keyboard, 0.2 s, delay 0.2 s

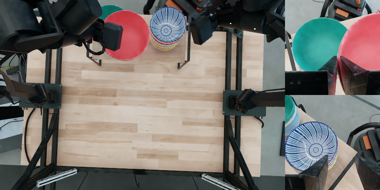R 171 450 252, -44 75 50, 79 5 61, 35. L -126 455 214, 29 83 47, 93 -12 -36, 3. Camera 799, -1 100 2, 100 1 0

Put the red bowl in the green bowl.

L> a4 r1 w5 x3
